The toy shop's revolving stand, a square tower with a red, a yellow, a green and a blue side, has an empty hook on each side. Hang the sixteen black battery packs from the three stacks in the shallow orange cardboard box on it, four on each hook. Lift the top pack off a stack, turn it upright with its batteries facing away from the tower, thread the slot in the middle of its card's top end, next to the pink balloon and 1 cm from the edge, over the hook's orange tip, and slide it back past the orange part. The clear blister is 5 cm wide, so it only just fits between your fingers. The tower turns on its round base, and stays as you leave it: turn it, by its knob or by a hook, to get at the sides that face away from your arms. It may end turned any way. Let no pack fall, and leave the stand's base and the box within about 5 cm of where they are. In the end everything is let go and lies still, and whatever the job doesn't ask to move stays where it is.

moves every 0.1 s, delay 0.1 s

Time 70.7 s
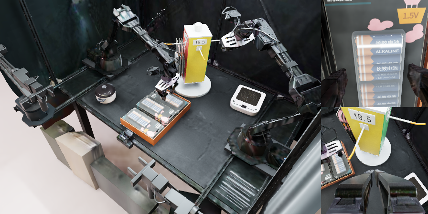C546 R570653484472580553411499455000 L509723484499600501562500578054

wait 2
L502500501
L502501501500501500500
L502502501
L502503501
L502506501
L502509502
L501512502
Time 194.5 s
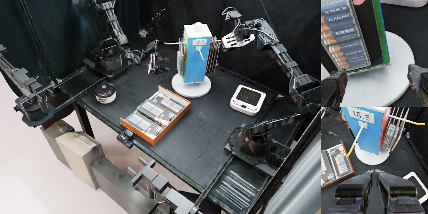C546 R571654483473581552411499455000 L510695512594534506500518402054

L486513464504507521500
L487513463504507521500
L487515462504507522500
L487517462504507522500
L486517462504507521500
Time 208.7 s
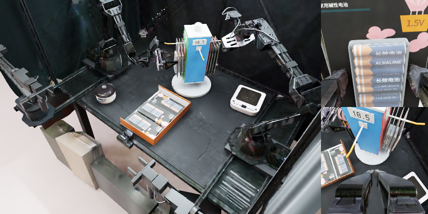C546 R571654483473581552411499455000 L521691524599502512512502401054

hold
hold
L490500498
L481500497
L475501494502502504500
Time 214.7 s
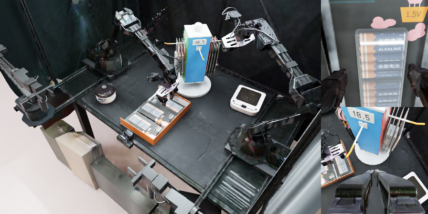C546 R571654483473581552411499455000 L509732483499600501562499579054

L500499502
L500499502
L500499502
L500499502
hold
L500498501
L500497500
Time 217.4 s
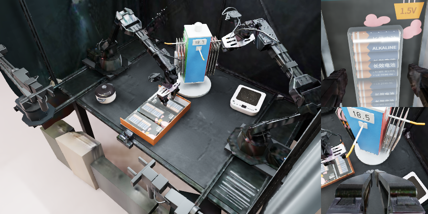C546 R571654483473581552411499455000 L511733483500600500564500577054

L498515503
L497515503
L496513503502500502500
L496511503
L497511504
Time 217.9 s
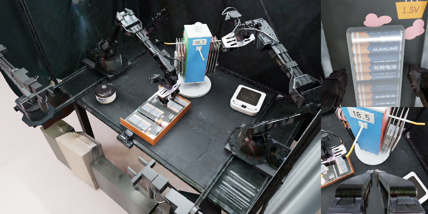C546 R571654483473581552411499455000 L512734483501600499564500577054

L497511504
L496511503
L497509502
L498505501
L499502501
hold
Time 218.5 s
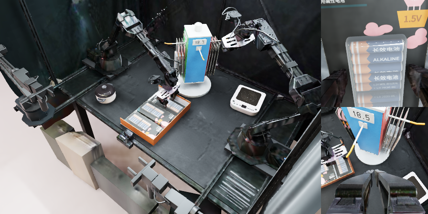C546 R571654483473581552411499455000 L511737483499600501564500577054

hold
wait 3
L500500500500500500482
L501500500500500500482
L501500500500500500488
L500500500500500500488
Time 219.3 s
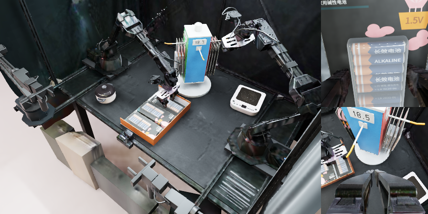C546 R571654483473581552411499455000 L510737483499600501564500577049

L500500500500500500488
R501500504 L500495501
R502499507 L500489500
R503498511500499500500 L500480500
R504496514 L501471499
R505495517501498500500 L504461497
R505495519 L506454495498500497490
R506494522501498501500 L505451495498500497490
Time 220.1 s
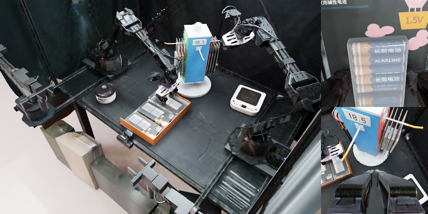C546 R572654487472581551412500453000 L509733485496600503564500577049

R506494523 L505449496497500498490
R506493524502498501500 L504453496497500498490
R506493525 L504458496497500497490
R506493525501498501500 L504470496498479497490
R506494525501498501500 L504480496498458497490
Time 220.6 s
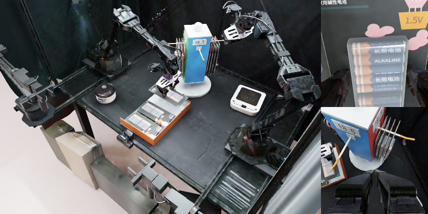C546 R575653498471581551413500450000 L510718484496600503561500579049

R506494523501497501500 L504485496498447497490
R505493522501497501500 L503487496498445497490
R505493522501498501500 L503487496498445497490
R505494522501498502500 L503487495498445497490
R504494522501497502500 L503487495498445497490
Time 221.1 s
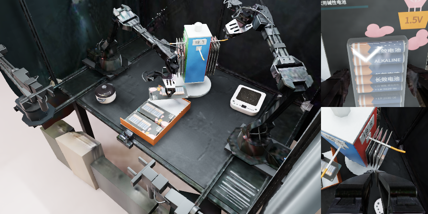C546 R577652507469581550415500447000 L510716484496600503491496599049

R505494521501497501500 L504487495498445496490
R504493520 L503488495498445497490
R503493520502498501500 L503488495498445497490
R503494520502498501500 L503488494498445497490
R503494519502497501500 L503488494498445497490
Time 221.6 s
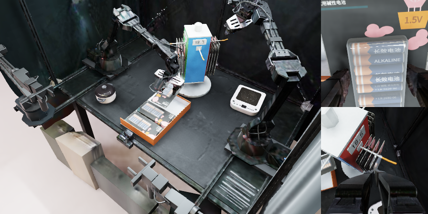C546 R579652517467581548417499444000 L511716484497600504416495554049

R503493518501497501500 L503489494498445497490
R503493518501498502500 L503490494498445497490
R503494518502498502500 L504490494498445497490
R502494517502497501500 L504490494498444497490
R502494516502497501500 L499485498495462491490
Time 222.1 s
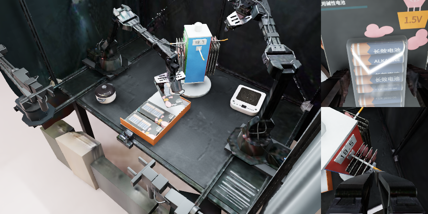C546 R580653527464581547420499441000 L511715485497600504409498459049

R502495516502498501500 L494481502494479486490
R502494515502498501500 L489476506494489481490
R502495514502497501500 L485475506494491479490
R501495513502497501500 L484475507494492478490
R501495513502497501500 L485477508493492478490
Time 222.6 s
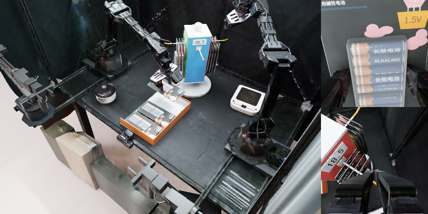C546 R581655534462581545422498438000 L507711488516599501429512430049

R501495511502497501500 L486478510493492478490
R501496510501497501500 L487478511494492478490
R502495509 L486478510494493478490
R501495508502498500500 L486480510494493479490
R502495506503498500500 L487481511493494479490
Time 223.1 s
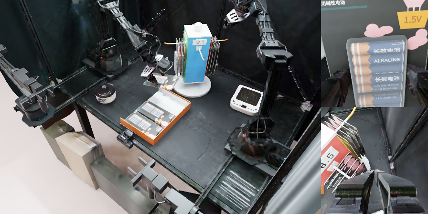C546 R582657540460581543424498435000 L500703495546589498448526419049

R500495505502497500500 L488482512493494479490
R501494504502498501500 L489482512493494478490
R501494504502498501500 L489484512494494478490
R501493503503498501500 L491485512494495479490
R501493502503498500500 L492486513494495479490
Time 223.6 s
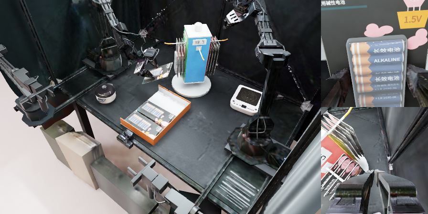C546 R582660543460581542426498433000 L495697501571570498469529409049

R501492501 L494487515494495479490
R501492501 L495488515495495479490
R501492501 L497489514495495479490
R501491501 L498490515494495479490
R501491501502499501500 L500491515493494479490
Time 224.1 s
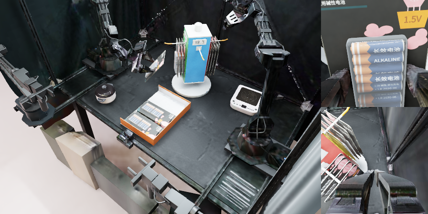C546 R583661544459581542427498432000 L492692509589546501488525404049

R500491500 L502492515493494479490
R501491499 L505493515494494479490
R501489499 L507495514494494480490
R500490499 L509496513494494480490
R500490499503499500500 L510497513494495482490
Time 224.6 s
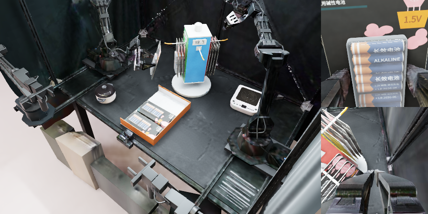C546 R583662545459582541427498431000 L493689517598518507505511401049

R500489498 L508498509497496487490
R500489498 L509500506499498492490
R500490498 L509500502501499495490
R500490498 L510501502501499497490
R501491498 L509501502501499497490
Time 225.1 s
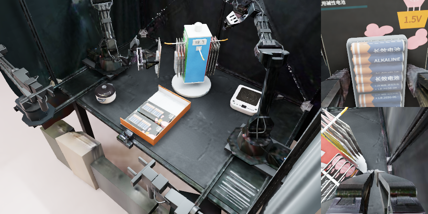C546 R583662545459581541428499431000 L497688520599505512512503401049

R500491498 L509500501500500497490
R500492498 L509500500500500497490
R500495498 L507500500
R500497499 L505500499
L503500497
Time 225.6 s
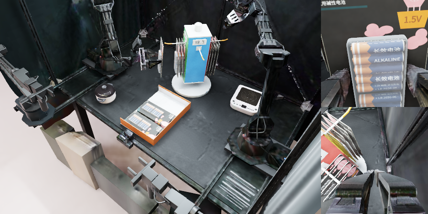C546 R583660545459580543428500430000 L500688522599502513513502401049

L502501497
L502500497
L502500497
L501500497
L501500497
L501499498
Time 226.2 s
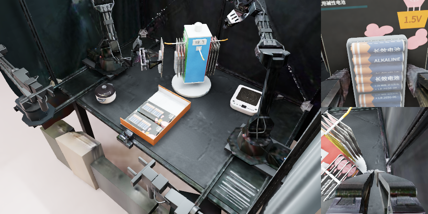C546 R583660544459580543428500431000 L500689522599502513513503401049

L500499498
L500499499
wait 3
L503500501500500498490
L506501502501500497490
L510501503
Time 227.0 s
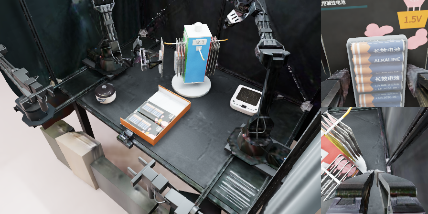C546 R583660544459580543428500431000 L501688521599500512512502401049

L512502503
L513504503
L514505502
L517505502
L519504503
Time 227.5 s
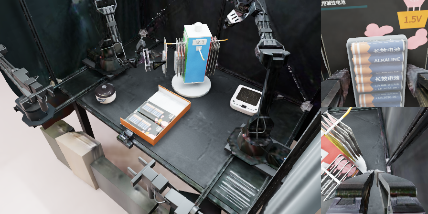C546 R583660544459580543428500431000 L506689522599498512512503401049

L513503503
L512502503
L512501501
L513501502
L511501502
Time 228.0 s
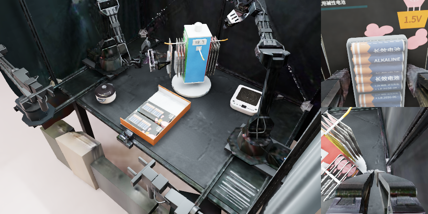C546 R583660544459580543428500431000 L511690522599498512512503401049

L510501502
L509501501
L509501501
L508501501
L506500501
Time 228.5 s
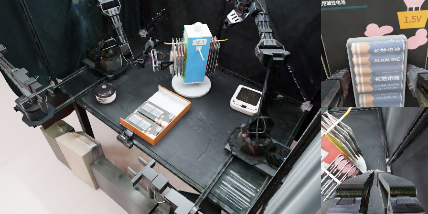C546 R583660544459580543428500431000 L516691523599499512512503401049

L503500502
hold
hold
hold
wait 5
L500499500500500500514
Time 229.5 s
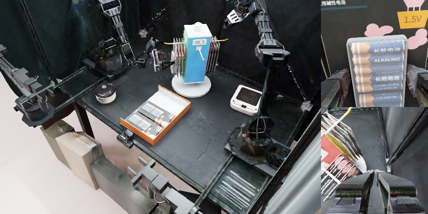C546 R583660544459580543428500431000 L517691523599499512512503401049

L500499500500500500507
L500499500500500500505
hold
hold
hold
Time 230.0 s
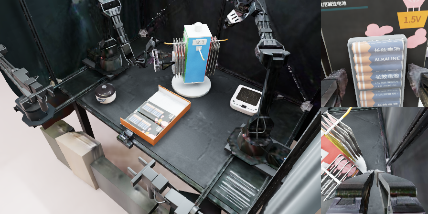C546 R583660544459580543428500431000 L517691523599499512512503401054

R497506498 L495500500
R496513494 L490501499
R492519490 L482501497
R490522488 L476502496
R488520486 L476505494503502505500
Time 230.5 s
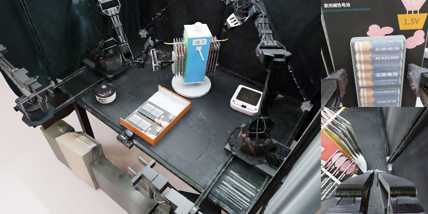C546 R583665543459581543427500431000 L514690523599498513513501401054

R489519484500500500500 L479506491504503509500
R496511477500504500500 L482508487505504512500
R502504471500507500500 L483509484505504514500
R503501467500508500500 L484510481505505515500
R502501464500508500500 L485509478504505514500
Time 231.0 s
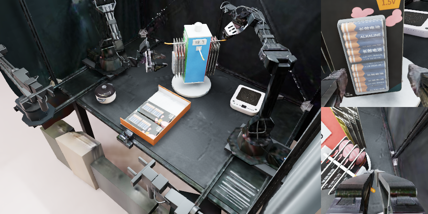C546 R582670534461580545424500435000 L507692518599512510509509401054

R499503463499508500500 L486509475504505514500
R497505462499508500500 L486508473504505514500
R494506463499507499500 L486508471503505514500
R491506464499506499500 L486508471503505514500
R488507465498505499500 L486508470503505515500
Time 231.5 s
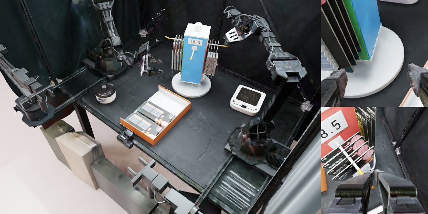C546 R582669519467579551416500445000 L501695508595532505500516401054

R485507465498505500500 L486509469503506515500
R482508467498504499500 L486510468503506514500
R480509469498503499500 L486511468503506514500
R477510471498502499500 L487511467504505514500
R476510473498502499500 L487511467504505514500
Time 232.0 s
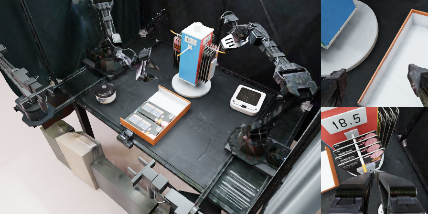C546 R575668504470579553412499452000 L497698497586551501489520403054

R475510476498501498500 L486511466503506514500
R474510479498501498500 L486511466503506514500
R475512483498500498500 L486511466503506515500
R477512486498500498500 L486511466503506515500
R479512489497500497500 L486511466503506514500
